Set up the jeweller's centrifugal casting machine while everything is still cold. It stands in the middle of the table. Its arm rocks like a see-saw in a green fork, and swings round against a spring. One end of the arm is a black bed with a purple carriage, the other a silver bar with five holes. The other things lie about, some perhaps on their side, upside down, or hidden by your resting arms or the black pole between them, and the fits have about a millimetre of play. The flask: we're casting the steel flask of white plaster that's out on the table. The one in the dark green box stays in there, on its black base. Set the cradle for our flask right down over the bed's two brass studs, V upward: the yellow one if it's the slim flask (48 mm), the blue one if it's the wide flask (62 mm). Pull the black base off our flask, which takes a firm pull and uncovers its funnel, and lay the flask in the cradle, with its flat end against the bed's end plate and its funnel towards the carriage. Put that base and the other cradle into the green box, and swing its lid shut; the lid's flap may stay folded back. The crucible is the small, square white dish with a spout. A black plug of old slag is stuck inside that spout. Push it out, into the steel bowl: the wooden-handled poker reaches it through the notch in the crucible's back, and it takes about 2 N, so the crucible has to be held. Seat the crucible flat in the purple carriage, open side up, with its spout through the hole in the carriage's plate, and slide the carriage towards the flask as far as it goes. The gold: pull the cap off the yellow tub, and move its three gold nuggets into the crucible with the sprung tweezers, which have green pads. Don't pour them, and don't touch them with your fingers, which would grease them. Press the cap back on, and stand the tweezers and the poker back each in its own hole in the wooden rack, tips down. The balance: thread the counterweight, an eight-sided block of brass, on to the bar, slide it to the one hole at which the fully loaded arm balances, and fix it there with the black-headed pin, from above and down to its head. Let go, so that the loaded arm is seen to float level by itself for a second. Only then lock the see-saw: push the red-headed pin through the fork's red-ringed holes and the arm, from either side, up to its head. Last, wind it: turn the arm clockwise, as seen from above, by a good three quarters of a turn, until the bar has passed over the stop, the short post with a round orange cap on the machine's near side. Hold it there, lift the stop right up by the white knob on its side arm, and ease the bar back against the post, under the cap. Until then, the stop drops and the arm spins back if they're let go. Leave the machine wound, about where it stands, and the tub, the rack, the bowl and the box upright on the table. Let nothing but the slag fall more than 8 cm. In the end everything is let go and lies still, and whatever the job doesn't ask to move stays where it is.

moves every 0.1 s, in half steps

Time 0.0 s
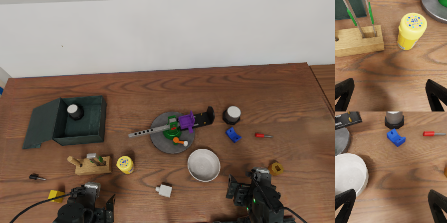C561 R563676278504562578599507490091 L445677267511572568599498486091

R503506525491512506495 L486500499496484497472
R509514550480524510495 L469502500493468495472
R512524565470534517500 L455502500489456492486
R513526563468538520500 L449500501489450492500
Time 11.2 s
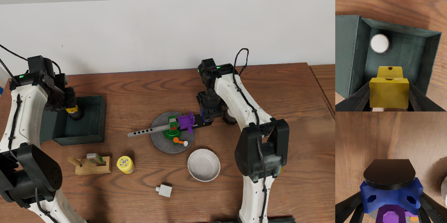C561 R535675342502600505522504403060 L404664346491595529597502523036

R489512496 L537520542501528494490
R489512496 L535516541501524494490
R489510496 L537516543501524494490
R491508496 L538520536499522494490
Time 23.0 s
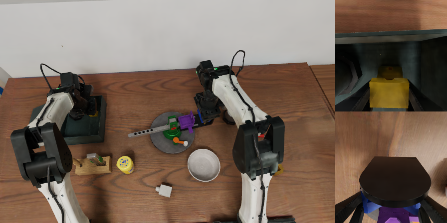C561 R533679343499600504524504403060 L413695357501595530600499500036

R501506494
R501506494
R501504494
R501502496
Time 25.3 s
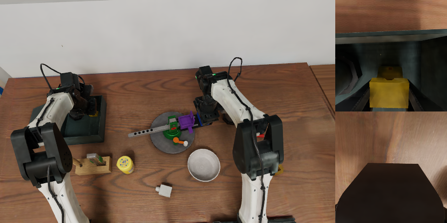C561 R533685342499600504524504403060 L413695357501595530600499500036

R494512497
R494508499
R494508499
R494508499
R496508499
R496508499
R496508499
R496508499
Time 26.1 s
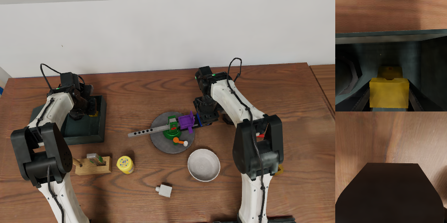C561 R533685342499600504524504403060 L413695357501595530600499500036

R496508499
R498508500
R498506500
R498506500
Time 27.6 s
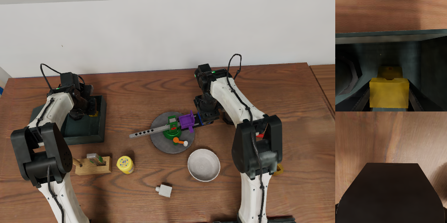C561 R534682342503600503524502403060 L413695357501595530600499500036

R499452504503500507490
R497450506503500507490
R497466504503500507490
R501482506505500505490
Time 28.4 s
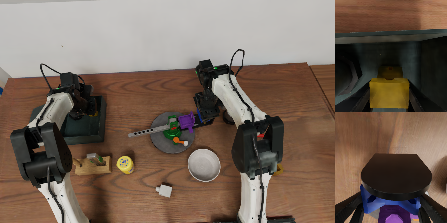C561 R532678343498600503524503403060 L413695357501595530600499500036

R509496496
R509494496
R509494496
R509494498
R508492500
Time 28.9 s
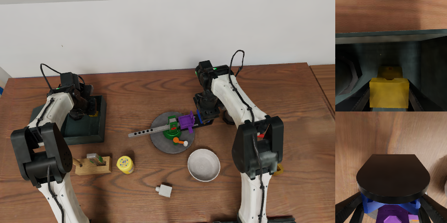C561 R532679342499600502524502403060 L413695357501595530600499500036

R508490501
R508490501
R506490501
R504490501
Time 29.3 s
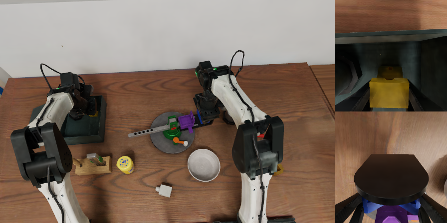C561 R532679342499600502524502403060 L413695357501595530600499500036

R504490503
R504492503
R504498503
R502498502
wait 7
R502504502
R504508503
R504512501
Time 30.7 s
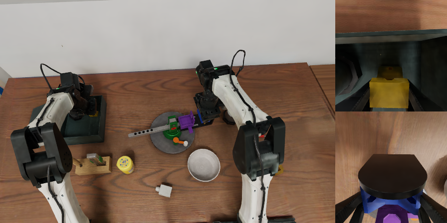C561 R533678342499600504524504403060 L413695357501595530600499500036

R504516501
R503516494
R503516493
R504516491
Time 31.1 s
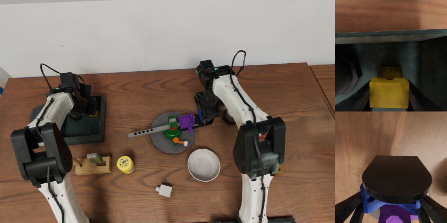C561 R533678343498600505524505403060 L413695357501595530600499500036

R503514493
R501514492
R501512492
R501510494
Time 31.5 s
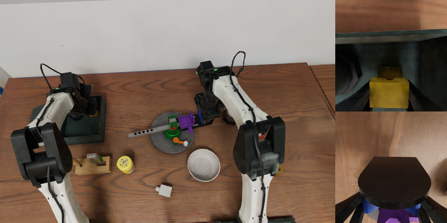C561 R533679342499600504524504403060 L413695357501595530600499500036

R501508496
R500504498
hold
hold
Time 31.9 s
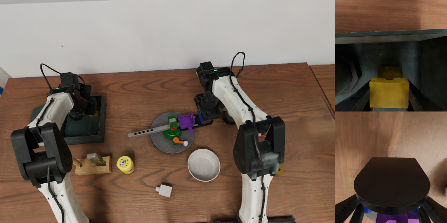C561 R533680342499600503524504403060 L413695357501595530600499500036

hold
R500506500
R498510500
R498514498
R498514498
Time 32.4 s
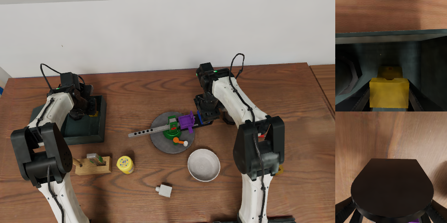C561 R533682342499600504524504403060 L413695357501595530600499500036

R498514498
R496514497
R496514497
R496514497
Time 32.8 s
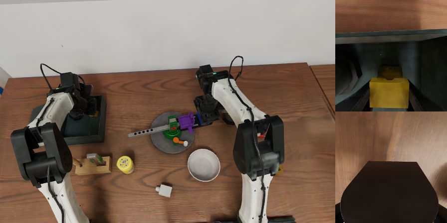C561 R533684342499600504524504403060 L413695357501595530600499500036

R496514499
R494516497
R494518497
R494518497
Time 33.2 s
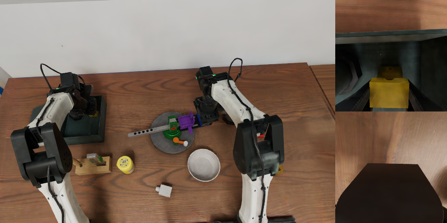C561 R533685342498600504524504403060 L413695357501595530600499500036

R494514497
R496510497
R496508497
R496508497
R496508497
R496508497
R498508498
R500508498
R500506498
R500506498
R500506498
R500506498
R500506498
R500506500
R500506498
R500504500
R500504498
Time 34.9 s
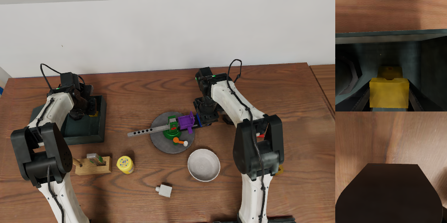C561 R533686342498600504524504403060 L413695357501595530600499500036

R500504500
hold
hold
hold
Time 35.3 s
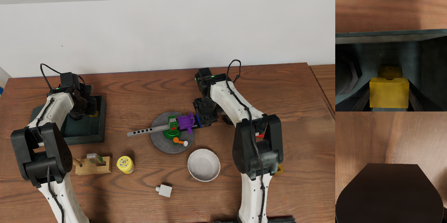C561 R533687342499600503524504403060 L413695357501595530600499500036

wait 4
R504488503
R504476503
R503466505
R500458508
R499454508
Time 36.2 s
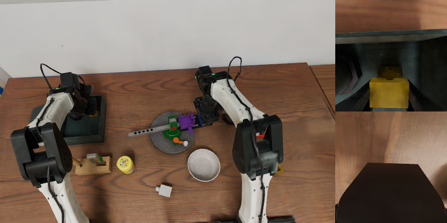C561 R534684341501600503524502403060 L413695357501595530600499500036

R497454507
R495452507503498505490
R495450507503498507490
R491466506502498509490
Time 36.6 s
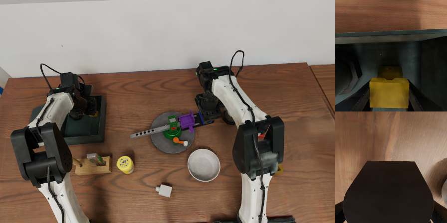C561 R534679341503600502524502403060 L413695357501595530600499500036

R489484506504498509490
R487494504502498509490
R487500502502498509490
R487500502502498509490
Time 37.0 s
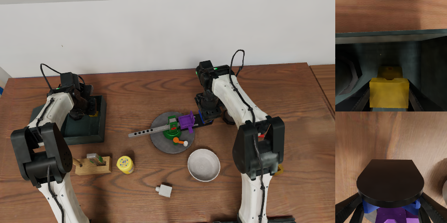C561 R534679342502600503524503403060 L413695357501595530600499500036

R488500498500498508490
R489498496499498508490
R489496496499498508490
R489496496500498508490
R488496498500498508490
R489496496499498508490
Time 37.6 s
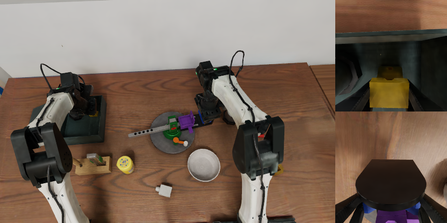C561 R534679342501600503524503403060 L413695357501595530600499500036

R490494498501498506490
R494494499
R496494499
R498494500
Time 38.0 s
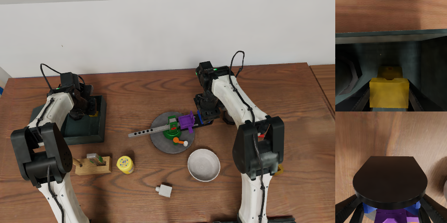C561 R533679342499600502524502403060 L413695357501595530600499500036

R500492502
R500492502
R500492502
R500492502
R502492502
R502492502
R500492502
R500494502
R502496500
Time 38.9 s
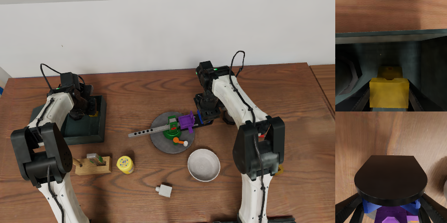C561 R533679342499600503524503403060 L413696357501595530600499500036

R502498500
hold
hold
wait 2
R500506498
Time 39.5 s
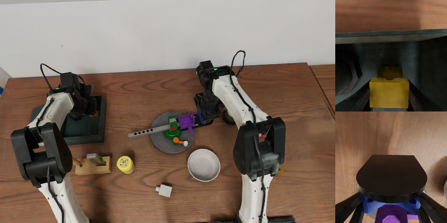C561 R533679342499600503524504403060 L413696357501595530600499500036

R502510500
R502512498
R502514498
R502510498
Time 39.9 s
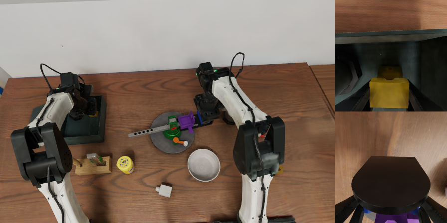C561 R533680342499600503524504403060 L413696357501595530600499500036

R502504498
hold
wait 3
R500506500
R500510500
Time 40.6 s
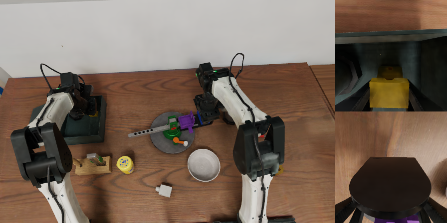C561 R533681342499600504525504403060 L413696357501595530600499500036

R500512500
R500514500
R500516500
R500516498
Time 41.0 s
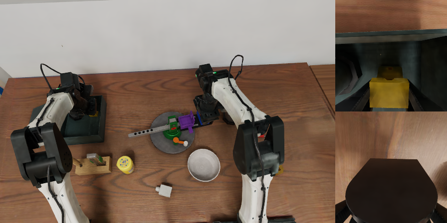C561 R533683342499600504525504403060 L413696357501595530600499500036

R499518496
R498518498
R498518498
R500518498
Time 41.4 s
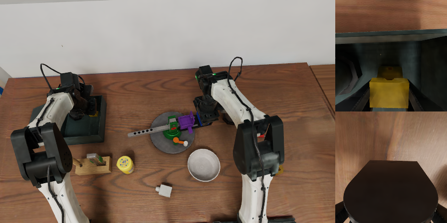C561 R533684342499600504525505403060 L413696357501595530600499500036

R500520498
R500522498
R498518498
R498514498
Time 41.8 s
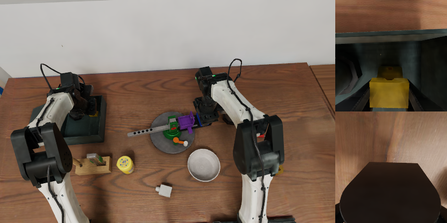C561 R533686342498600505525505403060 L413696357501595530600499500036

R500514498
R500512498
R500512498
R500512498
R500512498
R500512498
R500512498
R500512498
R500512498
R500510498
R500506498
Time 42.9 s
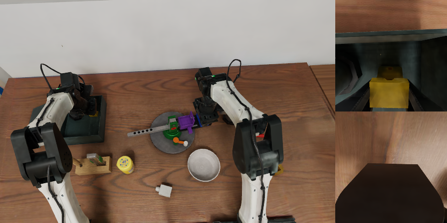C561 R533687342499600504525504403060 L413696357501595530600499500036

hold
R502504498
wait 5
R504490501
R504478501
R506468503
R505458507
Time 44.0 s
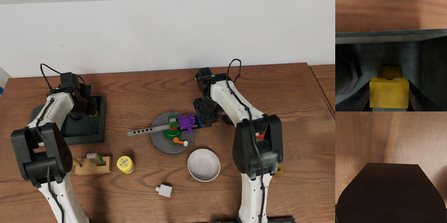C561 R533686341499600503524503403060 L413696357501595530600499500036

R504450511
R500448510
R498446510
R498446510503498505490
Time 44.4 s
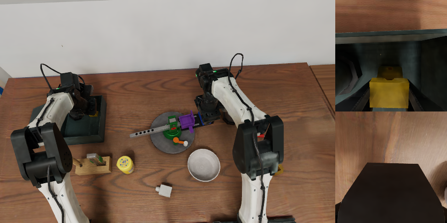C561 R534681341502600502524502403060 L413696357501595530600499500036

R494460509503498507490
R490478508505498507490
R490490508505498507490
R489494506505498507490
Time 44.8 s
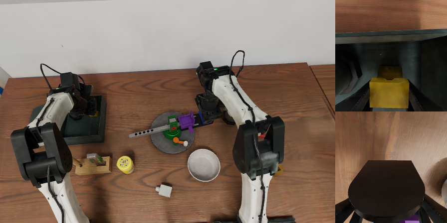C561 R535679342502600502524502403060 L413696357501595530600499500036

R489494504503498507490
R492494500501498506490
R492490500501498506490
R492490500501498506490
R491490502501498506490
R491490502501498506490
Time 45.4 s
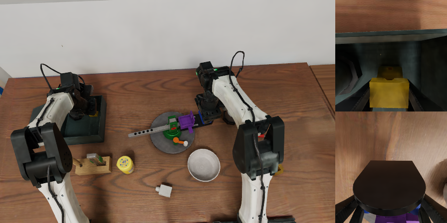C561 R534680342501600503524502403060 L413696357501595530600499500036

R491490502501498506490
R491490502
R493490505
R497490506
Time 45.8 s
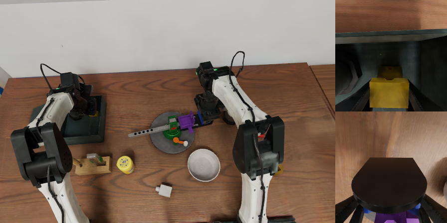C561 R533680342499600502524502403060 L413696357501595530600499500036

R499490506
R499492504
R500494502
R500496502
R500496502
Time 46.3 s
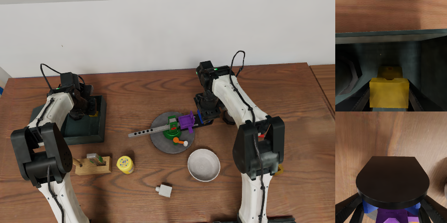C561 R533679342499600503524503403060 L413696357501595530600499500036

R500496502
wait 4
R502504498
R501508496
R501514496
R501520492
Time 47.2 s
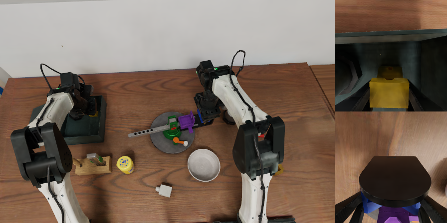C561 R533679343499600504524504403060 L413696357501595530600499500036

R502524490
R502526488
R502524488
R502524490
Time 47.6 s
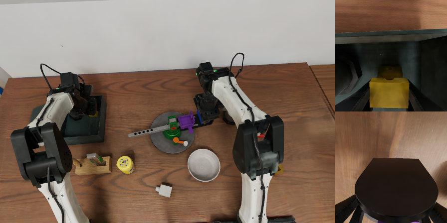C561 R533681343498600504524504403060 L413696357501595530600499500036

R502524488
R502524488
R502526488
R502526488
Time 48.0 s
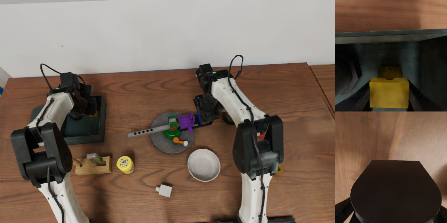C561 R533683343498600504524505403060 L413696357501595530600499500036

R502528488
R502528488
R502524488
R502520488
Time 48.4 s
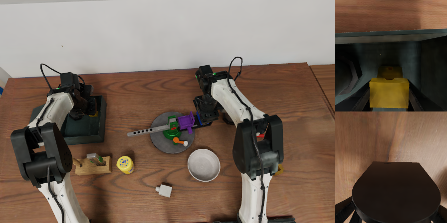C561 R533684343498600505524505403060 L413696357501595530600499500036

R502520488
R502520488
R502516490
R502514490
R502514490
R502514490
R502512488
R502508488
R503508486
R501508484
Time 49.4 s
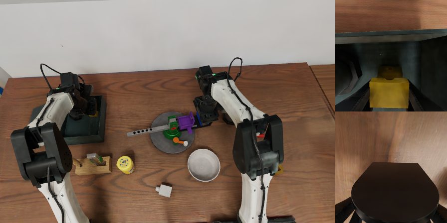C561 R533685342498600504524505403060 L413696357501595530600499500036

R501508484
R501508484
R500510488
R500512488494502497490
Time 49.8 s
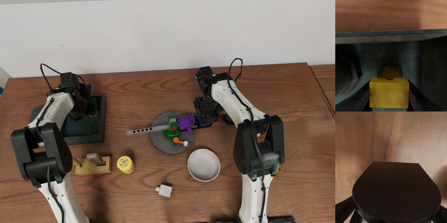C561 R533685342498600504524504403060 L413696357501595530600499500036

R500514490494502497490
R500516490494502497490
R500516490
R500516490494502497490
R500516490494500497490
R500516490494502497490
R500516490494500497490
R500516490
R500516490
R500514492
R500508492496500497490
R499504496500500498490
R496498497
R496492497502500500490
R496486499506500501490
R496480501508500501490
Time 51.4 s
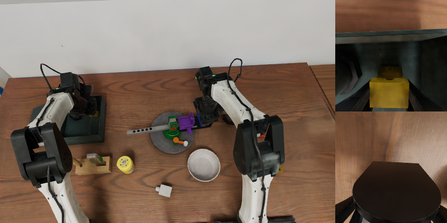C561 R533685341499600504524504403060 L413696357501595530600499500036

R495482503506500501490
R495482503506500501490
R495482505506500501490
R495482503506500501490
R495482505506500501490
R495482503506500501490
R495482503506500501490
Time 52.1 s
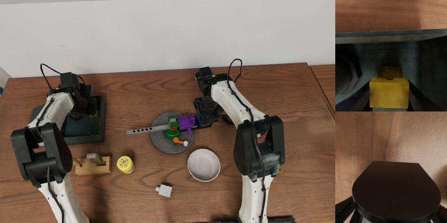C561 R533685341499600504524505403060 L413696357501595530600499500036

R497482504
R499482506
R501486504
R501490504
